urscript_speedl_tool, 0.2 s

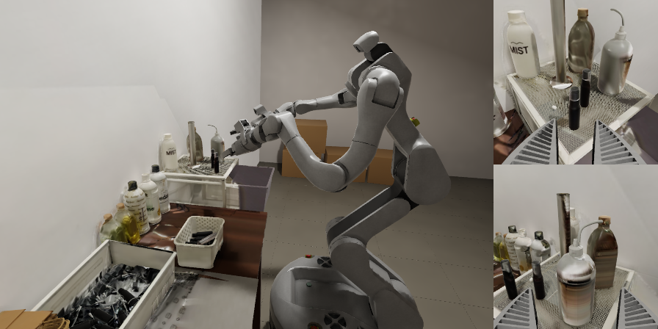R -62 414 1596, -88 34 -33, -35 1 94, 99. L -89 440 1331, -54 53 65, 77 -1 64, 43. Camera 708, 0 34 94, 100 0 0

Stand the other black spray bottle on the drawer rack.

speedl(in_tool([0.000, 0.000, 0.000, 0.00, 0.00, 0.00]), a=5) # right
rq_move(43) # right
speedl(in_tool([0.004, 0.001, -0.003, 0.02, 0.00, 0.01]), a=5) # left
rq_move(161) # left
